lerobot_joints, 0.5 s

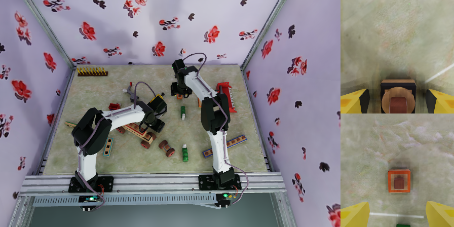R joints 21 132 116 -59 3 15, 477 -132 68, 25 4 -97, 10 -99 -1, 57. L joints -45 116 78 -39 -2 -10, 304 12 13, 20 -14 -97, -56 -83 0, 58. Camera -121 -44 912, 48 -3 -88, -2 -100 2
{"right_j1.pos": 20.6, "right_j2.pos": 131.7, "right_j3.pos": 115.7, "right_j4.pos": -59.4, "right_j5.pos": 3.0, "right_j6.pos": 14.8, "right_grip.pos": 61, "left_j1.pos": -44.8, "left_j2.pos": 115.5, "left_j3.pos": 78.0, "left_j4.pos": -38.6, "left_j5.pos": -2.4, "left_j6.pos": -10.3, "left_grip.pos": 62}

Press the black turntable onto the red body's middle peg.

{"right_j1.pos": 20.6, "right_j2.pos": 131.7, "right_j3.pos": 115.7, "right_j4.pos": -59.4, "right_j5.pos": 3.0, "right_j6.pos": 14.8, "right_grip.pos": 61, "left_j1.pos": -44.9, "left_j2.pos": 115.6, "left_j3.pos": 78.0, "left_j4.pos": -38.4, "left_j5.pos": -2.5, "left_j6.pos": -10.3, "left_grip.pos": 16}
